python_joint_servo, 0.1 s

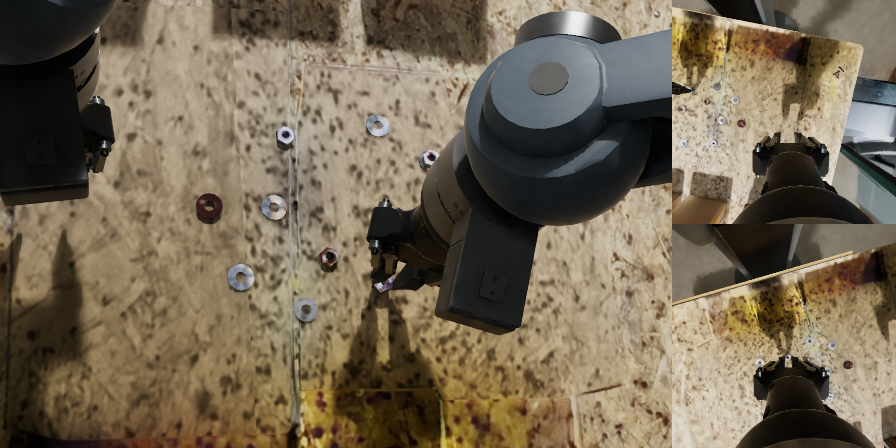R joints -141 -68 85 112 5 -14 -55, 327 -33 23, 0 0 -100, 32 95 0, 14. L joints 132 40 -77 -108 15 -25 55, 399 233 42, 0 0 -100, -12 99 0, 32. Camera 148 199 700, 31 -26 -91, -9 -97 25
right.servo_j([-2.458, -1.192, 1.489, 1.947, 0.082, -0.245, -0.965])
right.gripper.move(0.014)
left.servo_j([2.298, 0.690, -1.342, -1.879, 0.260, -0.433, 0.962])
left.gripper.move(0.032)

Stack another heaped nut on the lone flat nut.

right.servo_j([-2.459, -1.189, 1.489, 1.946, 0.084, -0.247, -0.965])
right.gripper.move(0.026)
